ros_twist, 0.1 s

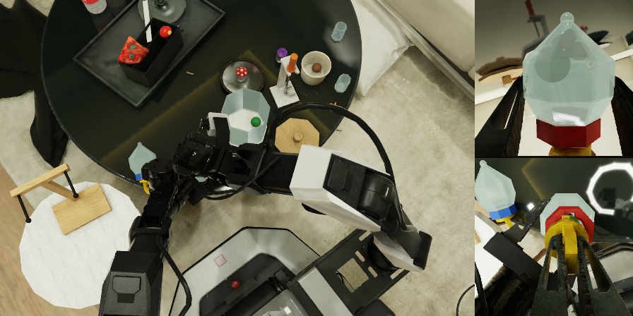R 406 -104 162, 50 5 -87, -51 -79 -33, 8. L 423 -88 85, 33 -68 -65, 94 17 30, 66. Camera 167 -18 992, 23 -17 -96, -59 -81 0

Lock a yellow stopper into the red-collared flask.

right_twist: {linear: {x: 0.003, y: 0.003, z: -0.020}, angular: {x: -0.01, y: -0.02, z: 0.05}}
right_gripper: {position: 0.000}
left_twist: {linear: {x: 0.004, y: 0.003, z: -0.002}, angular: {x: 0.02, y: 0.02, z: 0.00}}
left_gripper: {position: 0.052}
